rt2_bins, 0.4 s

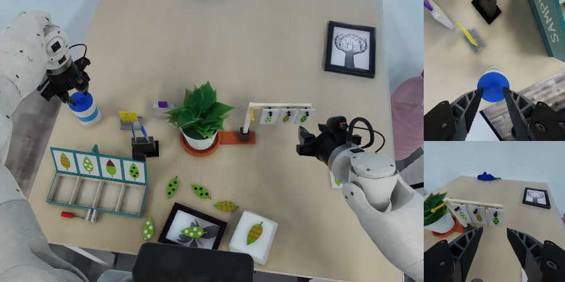R 465 -214 182, 74 30 -60, 33 -94 -6, 45. L 524 413 121, 0 0 -100, -86 50 0, 37. Camera 20 -25 988, 43 6 -90, 13 -99 0

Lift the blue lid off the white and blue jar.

0 128 128 128 128 128 128 113 128 128 122 128 128 128 132
